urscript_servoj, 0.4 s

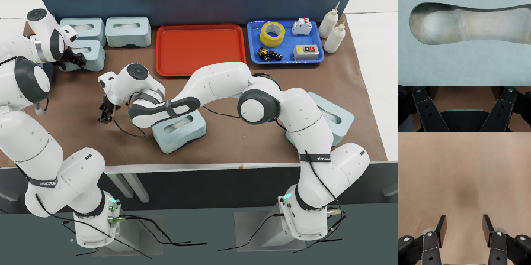R joints 35 58 41 -73 -30 152 -15, 335 394 58, -1 59 -81, 100 1 0, 52. L joints 39 16 -31 -120 10 141 7, 584 551 38, 8 0 -100, -2 -100 0, 77. Camera -292 11 1175, 43 -1 -90, -2 -100 0
servoj([0.6144, 1.0188, 0.7224, -1.2712, -0.5284, 2.6597, -0.2573]) # right
rq_move(104) # right
servoj([0.6804, 0.2869, -0.5455, -2.1009, 0.1716, 2.4575, 0.1299]) # left
rq_move(30) # left

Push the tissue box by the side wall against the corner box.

rq_move(103) # right
servoj([0.6463, 0.3486, -0.5197, -2.0251, 0.2091, 2.4404, 0.0745]) # left
rq_move(29) # left
